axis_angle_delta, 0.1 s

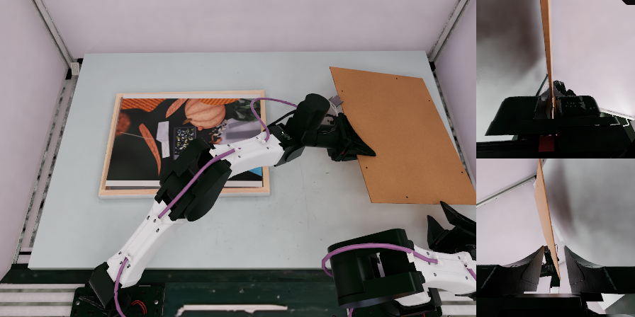R 172 -421 100, 88 -19 -43, -35 37 -86, 44. L 322 -280 126, 8 -96 -28, 4 -28 96, 3. Camera -163 20 942, 50 2 -87, 0 -100 -2

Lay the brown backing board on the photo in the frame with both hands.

right position: 3.3 -1.7 -0.5; rotation: -0.32 0.20 -0.93 2.1; gripper: 4.5
left position: 0.0 0.0 0.0; gripper: 0.0
